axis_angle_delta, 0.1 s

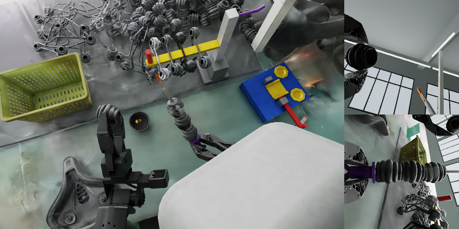R 254 -52 153, 66 67 -35, 61 -74 -27, 23. L 357 156 358, 82 -16 56, 50 -29 -82, 49. Camera 152 58 894, 27 -9 -96, -30 -95 0

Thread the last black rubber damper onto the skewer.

right position: 0.0 0.0 0.0; rotation: -0.30 0.39 0.87 0.1; gripper: 0.0
left position: 1.4 -1.7 1.4; rotation: 0.85 -0.40 -0.35 6.0; gripper: 0.8
